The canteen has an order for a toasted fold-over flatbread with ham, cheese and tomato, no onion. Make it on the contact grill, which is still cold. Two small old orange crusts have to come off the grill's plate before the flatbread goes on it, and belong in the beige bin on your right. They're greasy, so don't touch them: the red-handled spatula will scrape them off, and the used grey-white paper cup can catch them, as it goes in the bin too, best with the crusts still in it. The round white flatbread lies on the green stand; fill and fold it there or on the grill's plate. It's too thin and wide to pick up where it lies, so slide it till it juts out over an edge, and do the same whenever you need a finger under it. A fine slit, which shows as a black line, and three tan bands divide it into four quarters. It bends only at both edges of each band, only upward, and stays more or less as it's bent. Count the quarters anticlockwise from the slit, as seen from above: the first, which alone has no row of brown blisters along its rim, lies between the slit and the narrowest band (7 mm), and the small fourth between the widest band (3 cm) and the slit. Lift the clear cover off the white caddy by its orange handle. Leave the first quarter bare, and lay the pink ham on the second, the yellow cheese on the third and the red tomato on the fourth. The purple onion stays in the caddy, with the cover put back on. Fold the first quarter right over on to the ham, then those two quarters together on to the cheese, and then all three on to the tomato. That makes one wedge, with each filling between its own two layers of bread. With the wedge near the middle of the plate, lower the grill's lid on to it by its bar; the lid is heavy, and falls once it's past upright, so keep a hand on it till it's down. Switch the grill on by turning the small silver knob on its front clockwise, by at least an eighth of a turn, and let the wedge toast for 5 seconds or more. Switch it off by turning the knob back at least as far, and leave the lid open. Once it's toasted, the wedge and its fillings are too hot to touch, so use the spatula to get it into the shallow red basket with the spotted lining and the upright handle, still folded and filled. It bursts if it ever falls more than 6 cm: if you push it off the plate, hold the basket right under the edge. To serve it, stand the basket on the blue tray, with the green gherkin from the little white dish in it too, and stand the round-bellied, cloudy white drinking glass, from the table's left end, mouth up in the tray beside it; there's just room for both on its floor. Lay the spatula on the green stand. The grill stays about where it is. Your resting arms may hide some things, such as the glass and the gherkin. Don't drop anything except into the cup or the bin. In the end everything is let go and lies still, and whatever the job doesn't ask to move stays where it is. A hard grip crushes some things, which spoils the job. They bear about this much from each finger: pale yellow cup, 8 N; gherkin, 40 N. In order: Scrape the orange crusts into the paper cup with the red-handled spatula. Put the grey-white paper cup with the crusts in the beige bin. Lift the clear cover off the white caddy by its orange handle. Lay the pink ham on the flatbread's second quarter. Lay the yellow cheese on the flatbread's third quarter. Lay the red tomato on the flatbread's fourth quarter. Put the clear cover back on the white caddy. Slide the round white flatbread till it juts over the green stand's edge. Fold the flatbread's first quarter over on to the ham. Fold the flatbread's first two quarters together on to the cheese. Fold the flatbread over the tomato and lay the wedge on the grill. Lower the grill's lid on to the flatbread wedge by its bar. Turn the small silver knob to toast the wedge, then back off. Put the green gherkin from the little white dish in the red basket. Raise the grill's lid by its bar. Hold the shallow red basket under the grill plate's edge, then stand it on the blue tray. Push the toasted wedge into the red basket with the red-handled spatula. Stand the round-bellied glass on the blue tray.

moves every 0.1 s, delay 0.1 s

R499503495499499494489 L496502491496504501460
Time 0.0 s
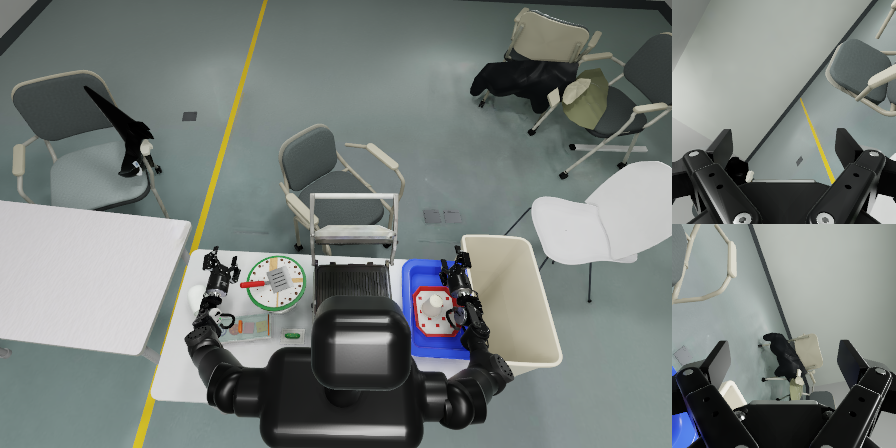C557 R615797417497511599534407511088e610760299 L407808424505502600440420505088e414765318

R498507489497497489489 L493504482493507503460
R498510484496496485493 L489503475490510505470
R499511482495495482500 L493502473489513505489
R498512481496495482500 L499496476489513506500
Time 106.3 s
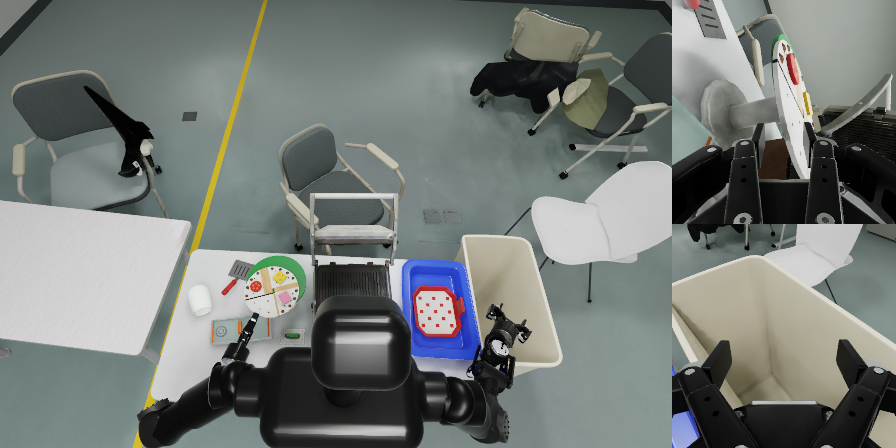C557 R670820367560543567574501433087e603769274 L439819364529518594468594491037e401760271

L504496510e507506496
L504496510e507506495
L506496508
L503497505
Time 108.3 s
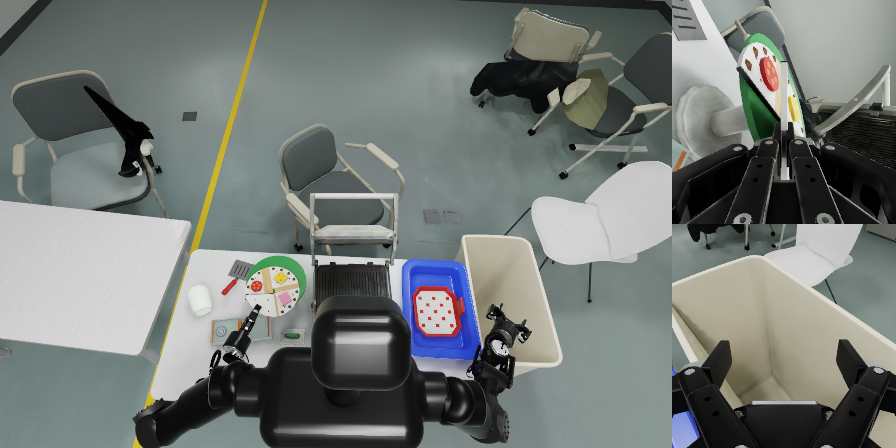C557 R670820367560543567574501433087e603769274 L442812370536523590459591493006e398756272

L494491506498514515494
L495492507499514515494
L496492507500514515494e488481513
L496492507501514515494
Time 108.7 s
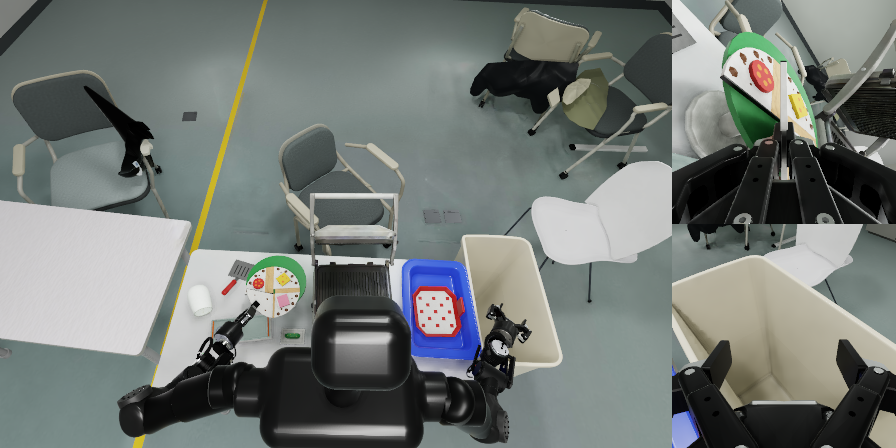C557 R670820367560543567574501433087e603769274 L440810372548534581440580502006e392747278

L497492507502513515494
L498492507502513515494
L500492506502513515494
L500492506503512516494
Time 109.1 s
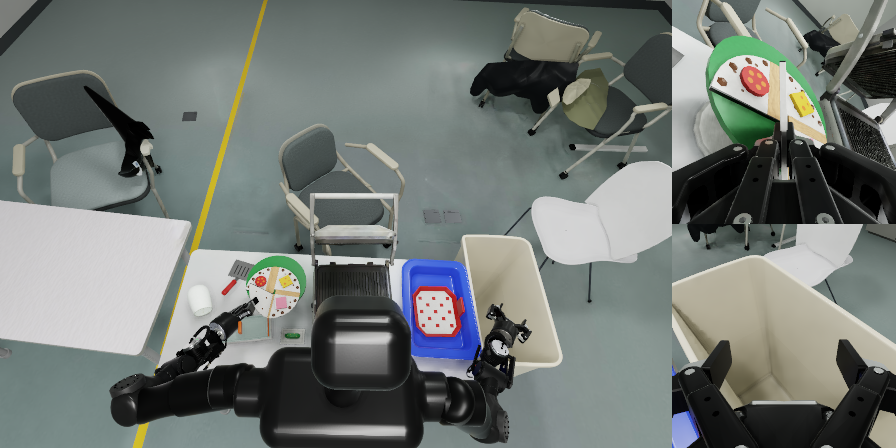C557 R670820367560543567574501433087e603769274 L440808374554543572426565517006e389740283

L501492505505511516494
L502493504505512515494
L502494504505512515494
L501494504506511515494
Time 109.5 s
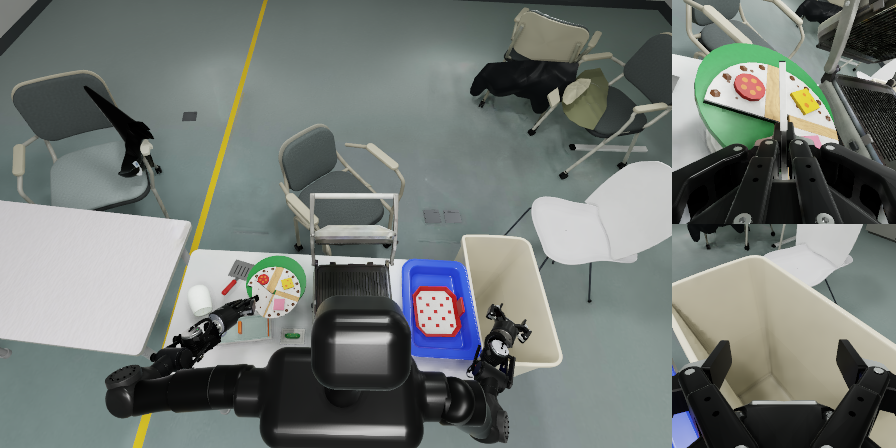C557 R670820367560543567574501433087e603769274 L441805375556550566418546534006e387736287

L502494503507511515494
L503495502507511514494
L504495501508511514494
L504496501508510514494
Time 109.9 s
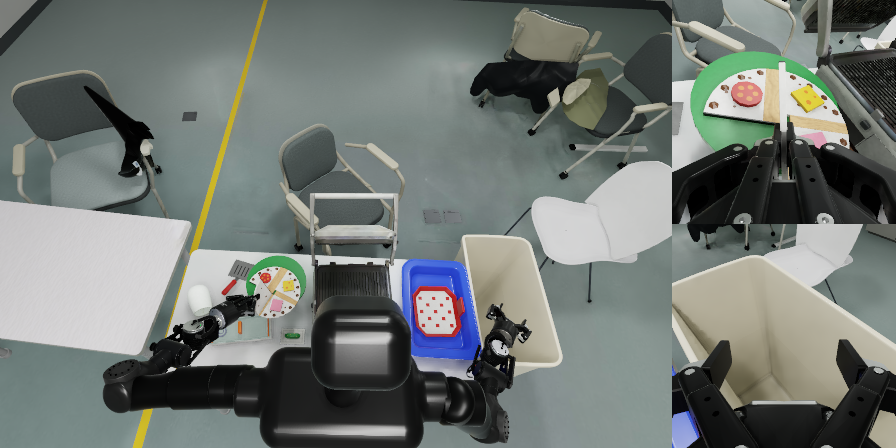C557 R670820367560543567574501433087e603769274 L443804375555555563418523552006e386733289

L503496500509509514494
L503496500510509514494
L504497499510510514494
L504498498510510513494
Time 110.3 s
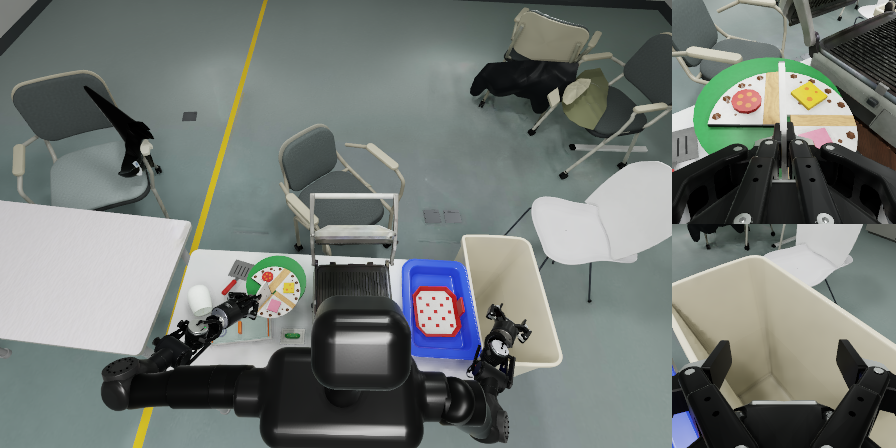C557 R670820367560543567574501433087e603769274 L444803374552557563424498565006e386731289

L504498497511509512494
L504499497512509512494
L504501495512508513494
L504501495513506512494
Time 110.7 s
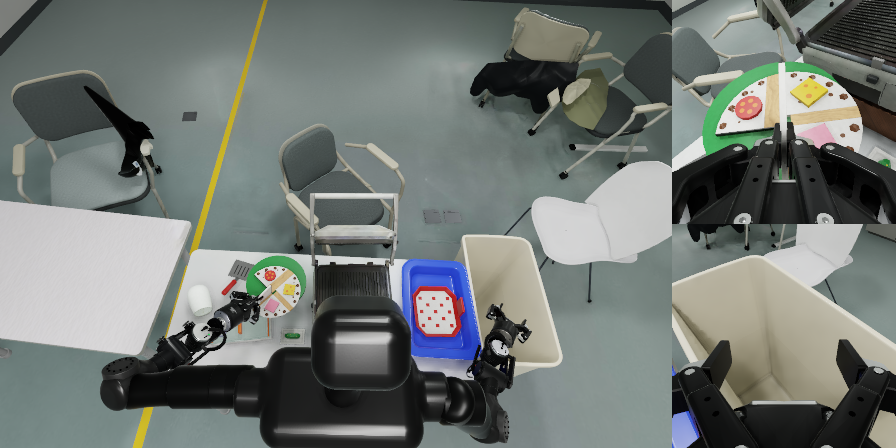C557 R670820367560543567574501433087e603769274 L445803373550555567436472571006e386731289

L506502493513505511494
L506503493513504512494
L506504493513504512494
L506505493513504511494
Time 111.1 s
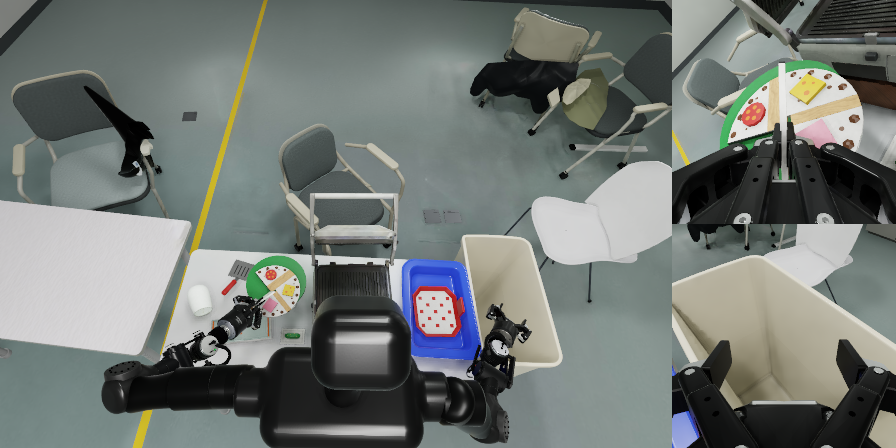C557 R670820367560543567574501433087e603769274 L447804371546548574448446567006e387734287

L505506492514504511494
L503507493514504511494
L503508493514502511494
L504508494515500511494
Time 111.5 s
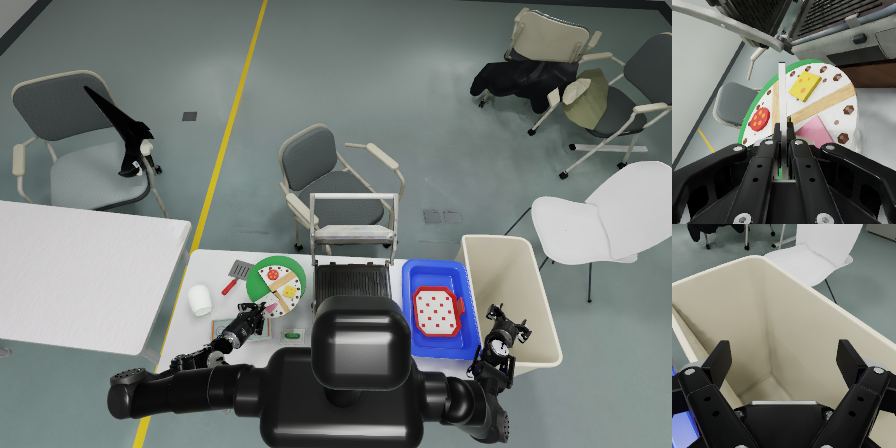C557 R670820367560543567574501433087e603769274 L448806368543538582463425555006e389741284

L505509494515499510494
L505509495513499509494
L503506497508499506494e512520483
L502505498507500505494e513518481
